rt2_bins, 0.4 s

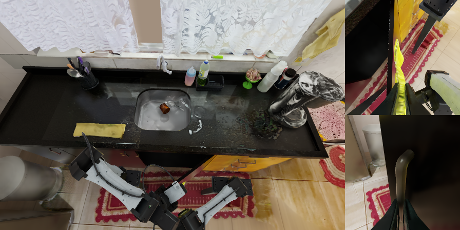R -145 124 -204, 36 89 -27, 93 -37 2, 9. L -62 9 124, 37 -43 -82, -77 -64 -1, 8. Camera -93 14 919, 48 3 -88, 7 -100 0

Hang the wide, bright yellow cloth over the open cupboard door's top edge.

0 128 128 128 128 128 128 255 174 165 108 136 136 128 255
